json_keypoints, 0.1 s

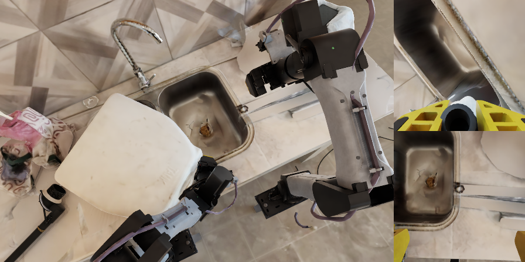R 277 -270 316, 47 2 -88, 0 -100 -2, 94. L 217 -21 36, 74 -23 -63, -42 57 -70, 20. Camera 5 -7 845, 38 -4 -92, -40 -91 -13
{"right": {"points": [220.9, -271.4, 421.9, 277.1, -212.5, 316.9, 277.6, -326.5, 315.1]}, "left": {"points": [127.9, 6.6, 112.0, 208.3, -9.8, 22.1, 225.2, -32.9, 50.5]}}

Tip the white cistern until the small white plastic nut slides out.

{"right": {"points": [220.9, -271.4, 422.0, 277.2, -212.5, 317.0, 277.7, -326.5, 315.2]}, "left": {"points": [95.9, 13.2, 113.4, 172.7, -24.3, 28.5, 179.3, -37.1, 42.5]}}
